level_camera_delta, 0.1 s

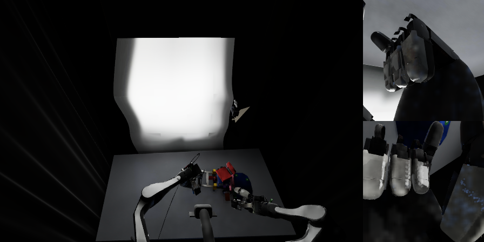R 323 1049 438, -35 24 91, -48 -88 4, 25, tips 30 101 75, 33 49 80, 25 75 10, 40 75 -2, 55 74 -17. L 90 1100 547, 56 51 66, -71 70 6, 35, tips 34 -104 70, 35 -42 73, 16 -73 11, 31 -72 -3, 44 -72 -18. Camera 1193, -1 71 71, 100 2 0

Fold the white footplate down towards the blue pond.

R492504505500498501506t500500500i500500500 L500500500500500500497t500500500i500500500r500500500
